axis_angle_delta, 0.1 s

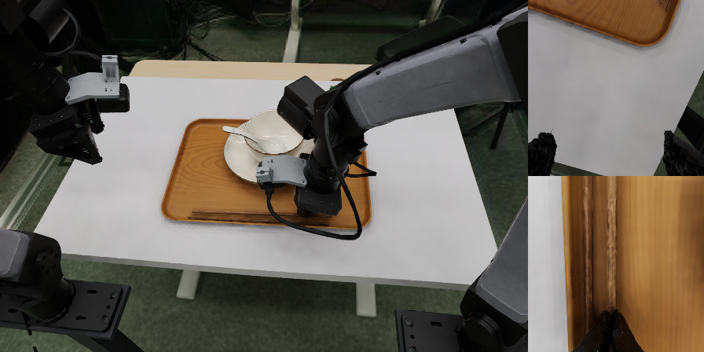R 191 -66 21, -4 24 -97, 100 4 -3, 5. L 205 268 158, 7 -19 -98, -94 -34 0, 70. Camera -167 -67 560, 62 12 -78, 11 -99 -6

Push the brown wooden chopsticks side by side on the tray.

right position: 0.2 0.1 0.2; rotation: 0.40 -0.84 -0.36 1.7; gripper: 0.0
left position: 0.0 0.0 0.0; rotation: 0.06 0.99 -0.09 0.1; gripper: 7.0
